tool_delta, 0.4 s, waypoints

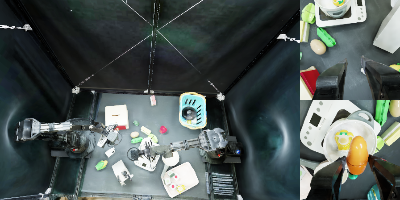R 47 1098 185, -5 98 19, -22 -20 96, 36. L -160 1079 230, 55 79 -27, -45 1 -90, 24. Camera 1236, 4 90 44, 100 -5 0

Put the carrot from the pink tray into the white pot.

R497502544500497500489 L500500500500500500499
